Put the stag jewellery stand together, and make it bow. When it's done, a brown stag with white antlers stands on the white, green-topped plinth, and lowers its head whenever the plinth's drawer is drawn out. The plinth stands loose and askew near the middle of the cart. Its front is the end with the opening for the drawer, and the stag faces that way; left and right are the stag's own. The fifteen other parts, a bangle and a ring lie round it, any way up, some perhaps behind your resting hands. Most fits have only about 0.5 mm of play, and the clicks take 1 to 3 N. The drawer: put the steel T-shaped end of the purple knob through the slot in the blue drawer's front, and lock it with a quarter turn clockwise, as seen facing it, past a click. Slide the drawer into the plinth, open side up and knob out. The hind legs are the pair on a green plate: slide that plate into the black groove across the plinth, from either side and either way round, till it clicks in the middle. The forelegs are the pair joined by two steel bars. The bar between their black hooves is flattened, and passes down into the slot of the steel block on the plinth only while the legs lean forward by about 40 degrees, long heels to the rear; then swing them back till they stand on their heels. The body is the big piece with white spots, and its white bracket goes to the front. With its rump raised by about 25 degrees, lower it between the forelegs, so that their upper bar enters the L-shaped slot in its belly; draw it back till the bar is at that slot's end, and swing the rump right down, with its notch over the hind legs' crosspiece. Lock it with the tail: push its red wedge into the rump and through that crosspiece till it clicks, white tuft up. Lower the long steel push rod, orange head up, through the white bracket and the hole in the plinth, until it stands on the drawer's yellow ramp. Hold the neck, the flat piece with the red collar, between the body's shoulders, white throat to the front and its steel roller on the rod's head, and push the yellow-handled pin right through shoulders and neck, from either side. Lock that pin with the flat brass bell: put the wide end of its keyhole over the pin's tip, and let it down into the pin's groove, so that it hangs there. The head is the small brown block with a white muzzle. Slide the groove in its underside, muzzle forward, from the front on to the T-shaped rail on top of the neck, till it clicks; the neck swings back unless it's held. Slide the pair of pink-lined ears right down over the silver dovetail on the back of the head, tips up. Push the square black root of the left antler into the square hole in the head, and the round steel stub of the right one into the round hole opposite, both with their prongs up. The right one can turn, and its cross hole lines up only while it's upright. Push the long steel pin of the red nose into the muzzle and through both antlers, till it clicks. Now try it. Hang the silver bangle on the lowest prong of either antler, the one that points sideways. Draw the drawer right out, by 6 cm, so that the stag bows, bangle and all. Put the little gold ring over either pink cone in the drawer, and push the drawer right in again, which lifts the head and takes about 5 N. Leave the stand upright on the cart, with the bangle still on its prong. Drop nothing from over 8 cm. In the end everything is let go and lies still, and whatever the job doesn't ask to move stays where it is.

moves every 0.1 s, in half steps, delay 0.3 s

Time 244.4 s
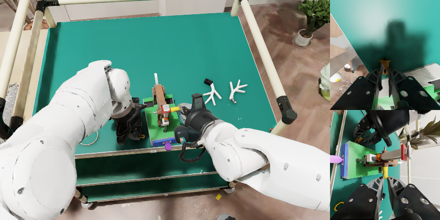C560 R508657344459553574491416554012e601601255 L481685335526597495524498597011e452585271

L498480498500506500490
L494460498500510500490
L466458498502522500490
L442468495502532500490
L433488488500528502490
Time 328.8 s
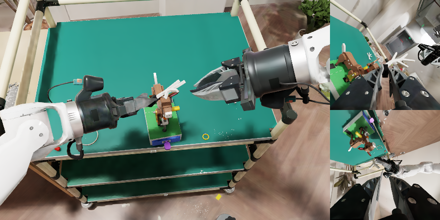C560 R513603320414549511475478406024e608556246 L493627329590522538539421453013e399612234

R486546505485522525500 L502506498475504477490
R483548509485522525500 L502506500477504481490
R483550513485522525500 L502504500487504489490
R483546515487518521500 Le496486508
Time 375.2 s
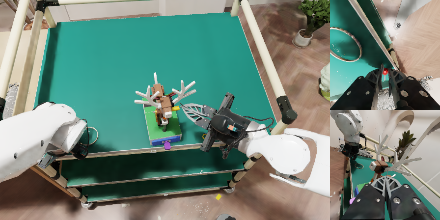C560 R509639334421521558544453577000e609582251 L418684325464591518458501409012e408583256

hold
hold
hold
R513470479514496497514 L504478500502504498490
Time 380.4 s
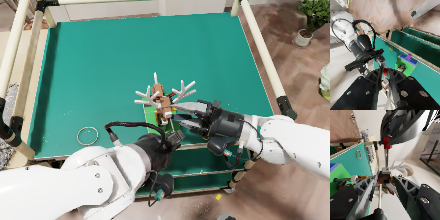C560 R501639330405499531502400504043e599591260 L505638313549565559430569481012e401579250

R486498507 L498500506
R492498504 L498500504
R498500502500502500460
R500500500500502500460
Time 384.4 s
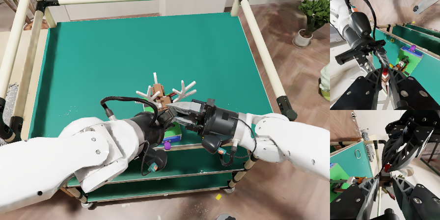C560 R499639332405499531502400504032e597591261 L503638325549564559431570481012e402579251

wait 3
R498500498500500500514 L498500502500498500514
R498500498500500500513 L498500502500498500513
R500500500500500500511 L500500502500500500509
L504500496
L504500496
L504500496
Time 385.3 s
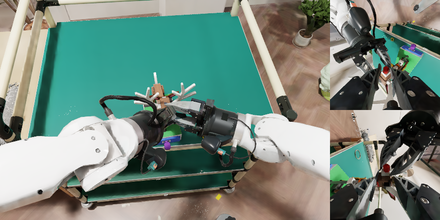C560 R498639331405499531502400504043e597591261 L502638326549564560431570481023e402579251

L502500498
R508500492 L487482485500504506500
R517500485 L471466472499506514500
R513500489 L447472483501508522509
R502498496 L432490492502510528509
R498498498 L440502499501506522506
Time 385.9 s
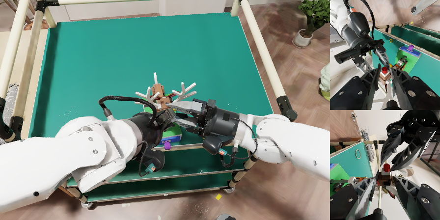C560 R500639331405499531502400504043e598591261 L500637324548566558428567482023e401578250

L444512501499506518513
L434524502501506518512
L423528508501504520506
L427532508499504518513
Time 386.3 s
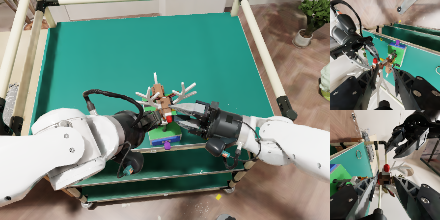C560 R501639330405499531502400504043e599591260 L490635321540573555417555487035e397573245

L429532510499504518512e483514477
L429536508499504516507e485516479
L433538510499504514513
L431542510499504516512
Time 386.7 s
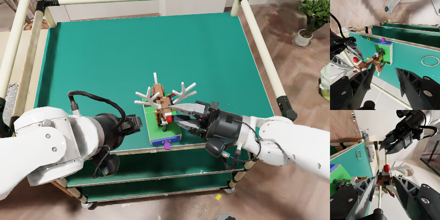C560 R501639330405499531502400504043e599591260 L476641322533578553410543492052e394572241

L431544510499502516506
L435546511499502516510
L437548513497504516509
L437550513497504516505
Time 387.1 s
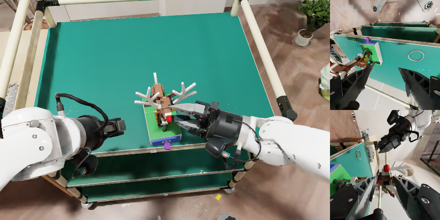C560 R501639330405499531502400504043e599591260 L463648324526581552406533496067e391574237

L439552515499504518500
L447554513499506518500
L455548512497506516500e506518508
L466536508497502512500e504518506
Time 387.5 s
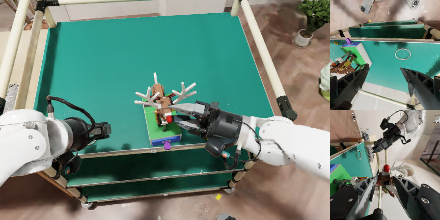C560 R501639330405499531502400504043e599591260 L451657327518584552402522499076e391576237

L477528511499502512500
L483526511499504512500
L485526509499504512500
L488524507499504510500
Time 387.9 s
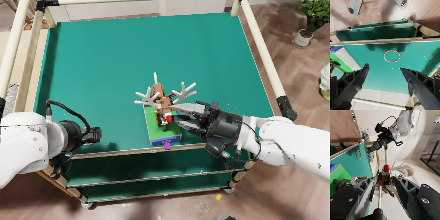C560 R501639330405499531502400504043e599591260 L443665330511586550401511503076e392579239

L492520506500502508500
L492516504498502506500
L490516503498502506500
L490516505500502506500
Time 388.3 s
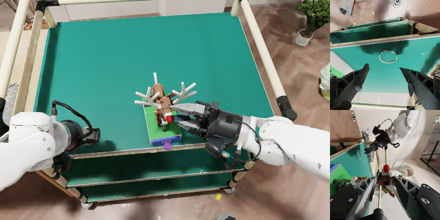C560 R501639330405499531502400504043e599591260 L441670332506586550400504506076e394580242

L492516504500502506500
L494510502
L496506500
L496504500
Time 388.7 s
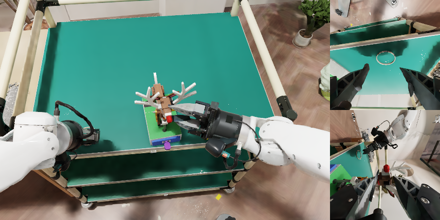C560 R501639330405499531502400504043e599591260 L440672333504587550400500507076e395580243

L498504500
hold
hold
hold
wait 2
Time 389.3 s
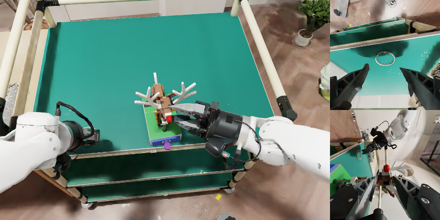C560 R501639330405499531502400504043e599591260 L439673333503587550400499507076e396581244

hold
L500520502
L500534504
L500536500
L500528502498498500500
L502524504
L502520504
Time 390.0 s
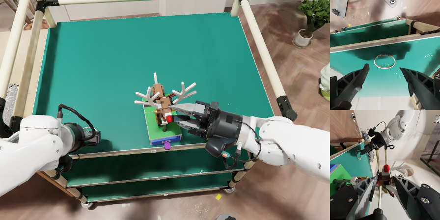C560 R501639330405499531502400504043e599591260 L439677334503587550400499507076e397582245

L500518502
L500510502
L502508502
L502510506
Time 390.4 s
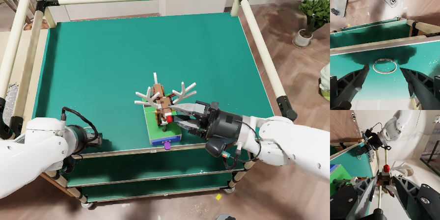C560 R501639330405499531502400504044e599591260 L439682335503587549400499507076e399584247

L500514508
L500512506
L500506502500500500460
L502502500500500500460
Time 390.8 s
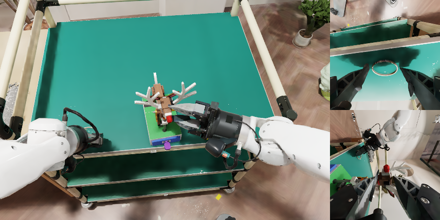C560 R501639330405499531502400504044e599591260 L439684335503587549400499507076e400585248

L500500500500500500460
L500500500500500500460
L500500500500500500460
hold
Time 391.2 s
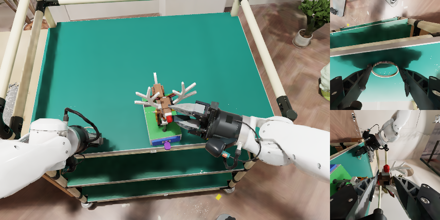C560 R501639330405499531502400504044e599591260 L439685336503587549400499507064e400586248

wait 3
L500480500500500494490
L502460500503500488490
L504446504507500476490
L510446503510500466490
L508448498510500462490
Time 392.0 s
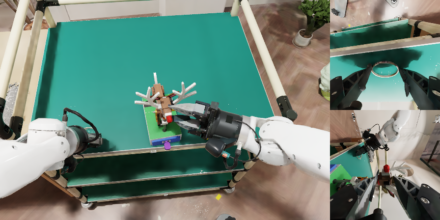C560 R501639330405499531502400504044e599591260 L439683335505587549400502507064e399585247

L514446497510500462490
L516444497512500465490
L522444495510500464490
L527446491508500462490
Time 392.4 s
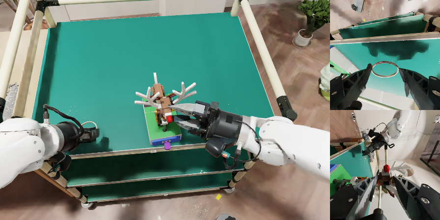C560 R501639330405499531502400504044e599591260 L442674335525580554403525508064e393583239

L528444494510500462490
L530446492510500464490
L532446492510500464490
L537446490510500462490
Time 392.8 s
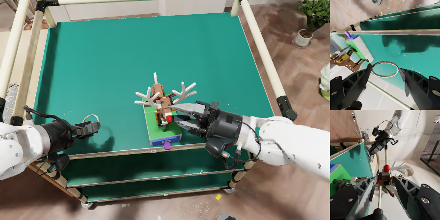C560 R501639330405499531502400504044e599591260 L447662334545567559413549512064e389583232

L537448490508500462490
L539452490508502462490
L540452492510500464490e499522490
L540458492508500464490e500526494
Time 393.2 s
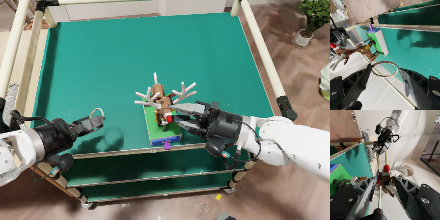C560 R501639330405499531502400504044e599591260 L455652332561548563429569516064e387584228

L542460492508502462490
L542466496510502464490
L542468498510500464490
L538478498506500466490
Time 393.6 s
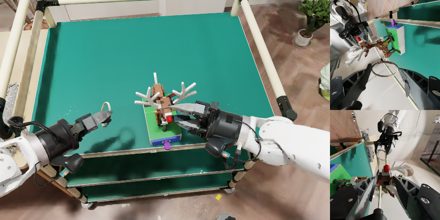C560 R501639330405499531502400504044e599591260 L463642331571526565450584522064e387588226

L530486500506502472490
L522490501505500480490
L514492503503500488490
L514492503503500488490
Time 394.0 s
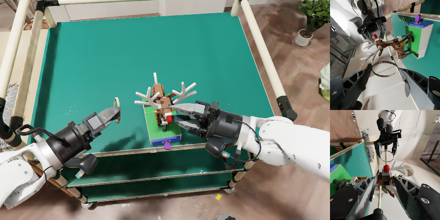C560 R501639330405499531502400504044e599591260 L471636330576504565472592527064e389592229

L514492505505500486490
L516496503503500484490
L514496505503500484490
L516496503505500486490
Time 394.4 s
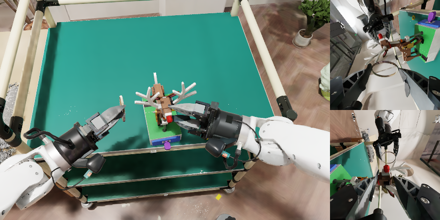C560 R501639330405499531502400504044e599591260 L474635330576494565482594530064e391596232

L510496503503500490490
L504496502
L500496504
L500496502
